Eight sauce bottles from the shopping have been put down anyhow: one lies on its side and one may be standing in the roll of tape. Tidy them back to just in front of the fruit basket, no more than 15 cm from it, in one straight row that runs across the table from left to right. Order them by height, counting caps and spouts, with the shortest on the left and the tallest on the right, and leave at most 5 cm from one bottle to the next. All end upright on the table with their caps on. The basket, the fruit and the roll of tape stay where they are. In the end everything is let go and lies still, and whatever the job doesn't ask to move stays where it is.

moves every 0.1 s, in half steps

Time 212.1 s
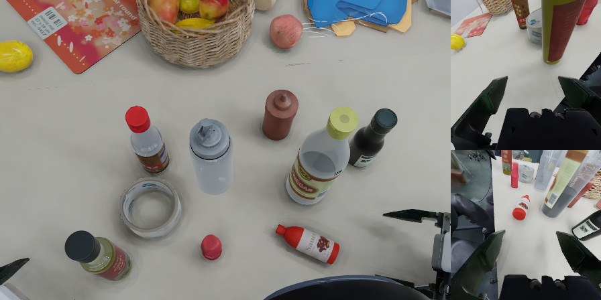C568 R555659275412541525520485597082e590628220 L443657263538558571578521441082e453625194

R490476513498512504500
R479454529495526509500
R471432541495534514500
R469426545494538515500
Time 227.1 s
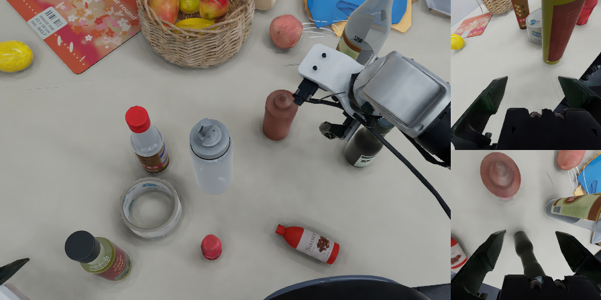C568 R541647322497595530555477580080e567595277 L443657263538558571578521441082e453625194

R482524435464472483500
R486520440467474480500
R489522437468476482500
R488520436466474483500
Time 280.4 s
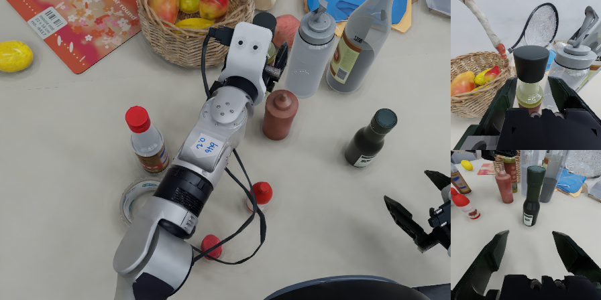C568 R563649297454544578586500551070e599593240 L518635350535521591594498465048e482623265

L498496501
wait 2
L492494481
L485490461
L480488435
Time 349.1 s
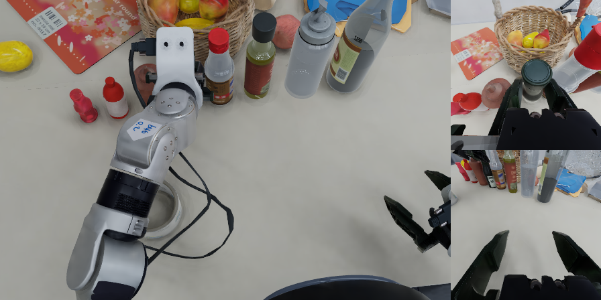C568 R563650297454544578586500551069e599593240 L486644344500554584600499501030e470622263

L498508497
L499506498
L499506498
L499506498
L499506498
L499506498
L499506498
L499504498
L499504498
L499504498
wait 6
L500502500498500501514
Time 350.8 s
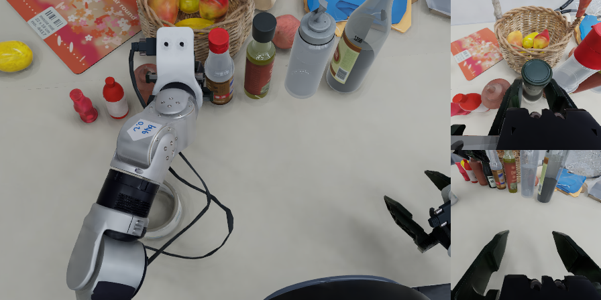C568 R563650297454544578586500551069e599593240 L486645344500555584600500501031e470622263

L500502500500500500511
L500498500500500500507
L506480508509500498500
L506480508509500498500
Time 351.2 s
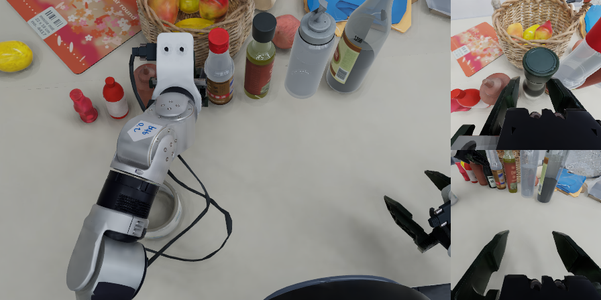C568 R563650297454544578586500551069e599593240 L486647343499557582600501501040e470622263

L505482506506500498500
L502490503
L501494502
hold
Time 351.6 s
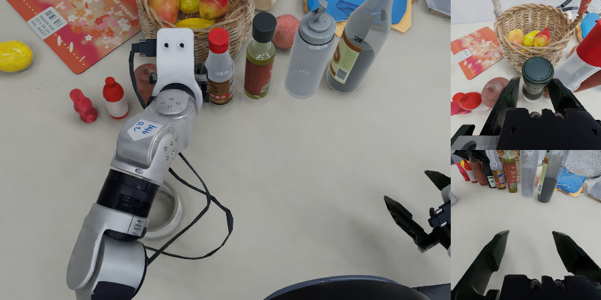C568 R563650297454544578586500551069e599593240 L486645344499555583600500501040e470622263

hold
hold
L501488482
L500476462
L496474437502506499500
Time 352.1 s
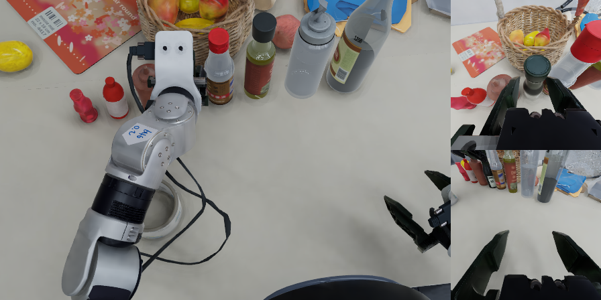C568 R563650297454544578586500551069e599593240 L485643340499555583600501501040e468623261

L489478425502510499500
L494482447502508499500
L495484445502512499500
L488492436500514497500
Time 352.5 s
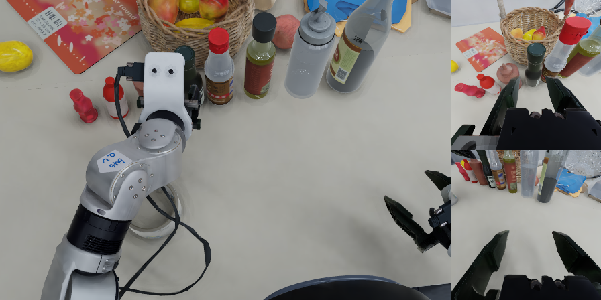C568 R563650297454544578586500551069e599593240 L483641330503555584600500496040e461627255

L480494419500518497500
L484488418502518496500
L486488417500518497500
L485488415500518497500
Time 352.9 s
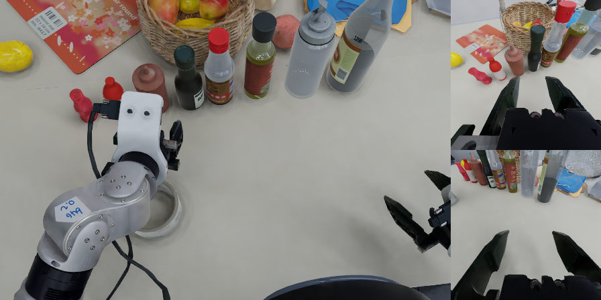C568 R563650297454544578586500551069e599593240 L479640316511555583599500487040e452628243

L491490443502512499500
L491488443503512498500
L488492436500514497500
L481494424499514498500
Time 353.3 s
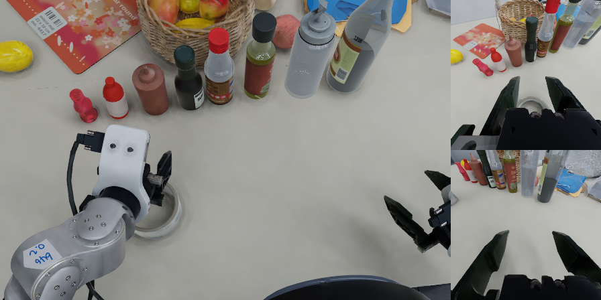C568 R563650297454544578586500551069e599593240 L477639304518555581598500478040e447627233

L487484434502512499500
L489484447503510498500
L490486457502508499500
L489492466
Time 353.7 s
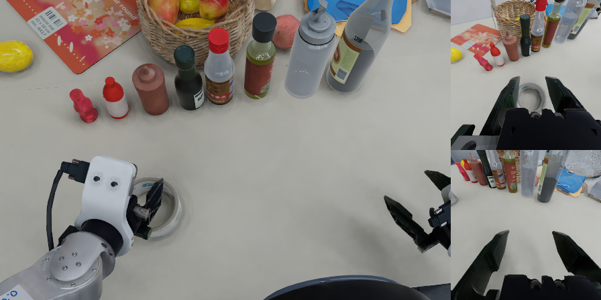C568 R563650297454544578586500551069e599593240 L476637295524554580596499472040e444625223

L491496479
L492500481499502498500
L492502481
L488504479
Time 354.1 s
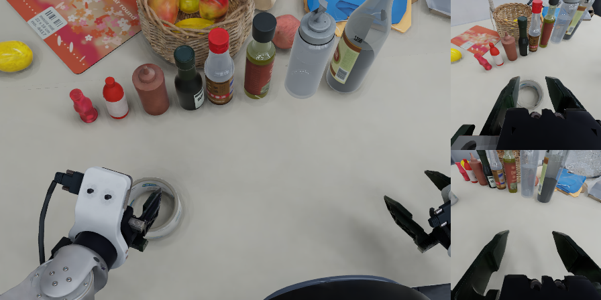C568 R563650297454544578586500551069e599593240 L476635292527553580595498470040e443624219

L488504481497500502500
L490506480
L490506480497502502500
L489506483
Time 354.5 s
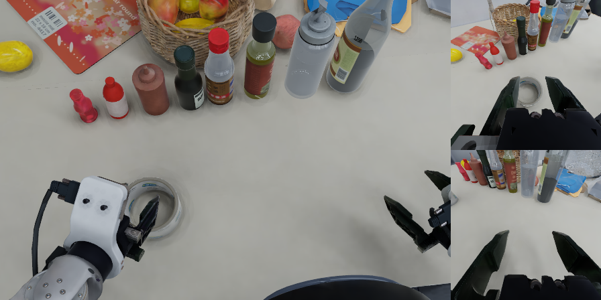C568 R563650297454544578586500551069e599593240 L475635289528553580595499468040e443624217

L490506490
L491508495
L491510495494496499500
L492510496494496499500
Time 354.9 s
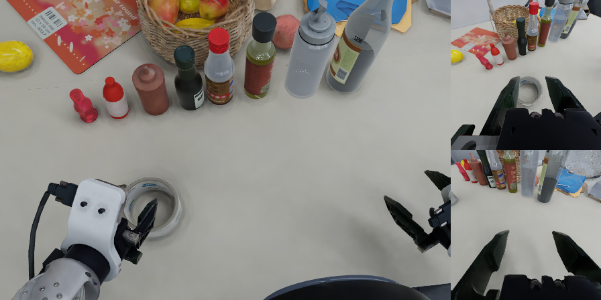C568 R563650297454544578586500551069e599593240 L475634288528553580595499467040e443624216

L492512496494496499500
L495508497
L495506497
L497502500
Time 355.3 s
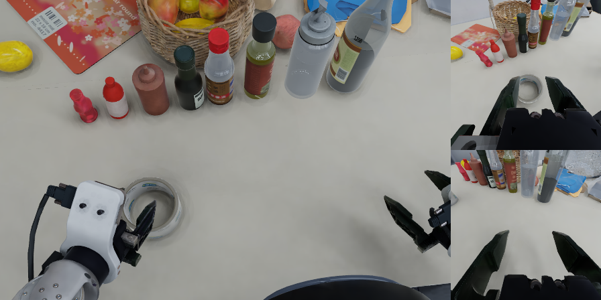C568 R563650297454544578586500551069e599593240 L474635288527554579595499468040e443624215

hold
hold
hold
hold
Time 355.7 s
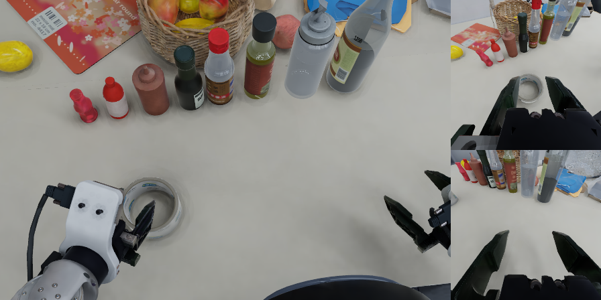C568 R563650297454544578586500551069e599593240 L474636288527554579595498469040e443623215

hold
hold
hold
hold
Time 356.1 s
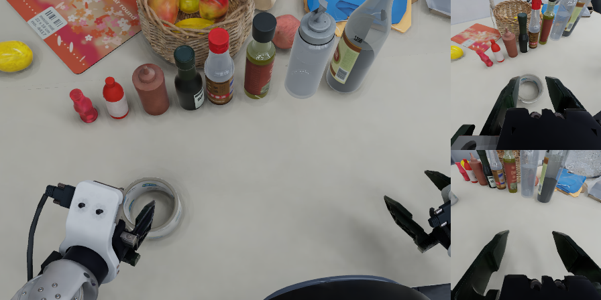C568 R563650297454544578586500551069e599593240 L474635288527554579595498469040e443623215

hold
hold
hold
hold
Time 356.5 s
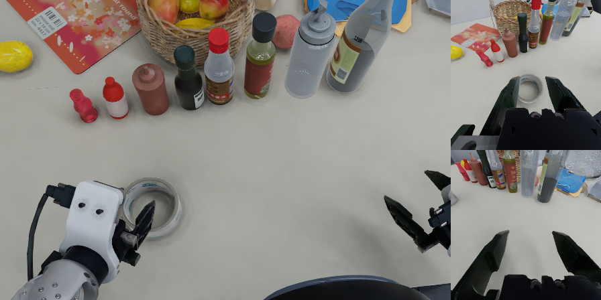C568 R563650297454544578586500551069e599593240 L474635288527554579595498469040e443623215

hold
hold
hold
hold
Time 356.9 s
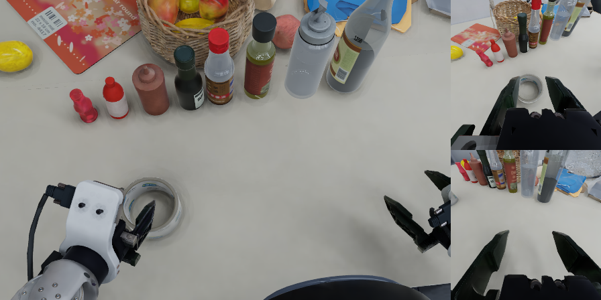C568 R563650297454544578586500551069e599593240 L474635288527554579595498469040e443623215

done
